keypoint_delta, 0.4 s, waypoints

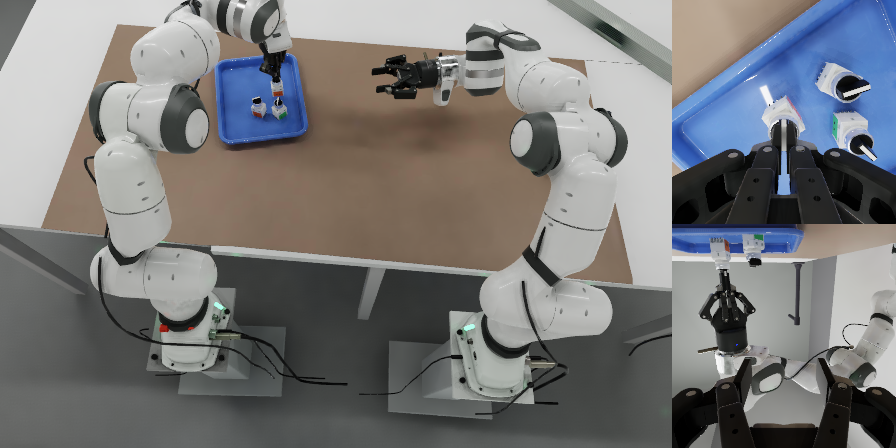R 128 939 883, -99 0 -17, 17 -1 -99, 60. L -159 1013 966, -2 100 1, -41 0 -91, 6. Camera 1114, 2 90 43, 100 -2 0

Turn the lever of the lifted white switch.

R500500499499499506500499497 L501519506507499503502499492
